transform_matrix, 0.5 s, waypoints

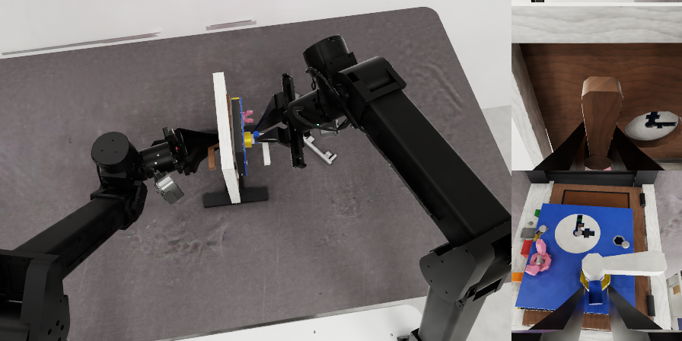R 426 -49 196, 8 73 -68, -100 6 -5, 18. L 436 34 173, 20 -98 -1, 0 1 -100, 17. Camera 149 -6 747, 35 -4 -94, -14 -99 -1
right matrix: 0.000 -0.997 0.080 0.426 -0.680 0.058 0.731 -0.049 -0.733 -0.055 -0.678 0.196; gripper: 0.018
left matrix: -0.980 -0.002 0.201 0.436 -0.201 0.010 -0.979 0.034 0.000 -1.000 -0.010 0.173; gripper: 0.017

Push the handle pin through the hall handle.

right matrix: 0.006 -0.996 0.086 0.428 -0.671 0.060 0.739 -0.050 -0.742 -0.062 -0.668 0.199
left matrix: -0.981 -0.006 0.196 0.436 -0.196 0.011 -0.980 0.038 0.003 -1.000 -0.011 0.173; gripper: 0.000
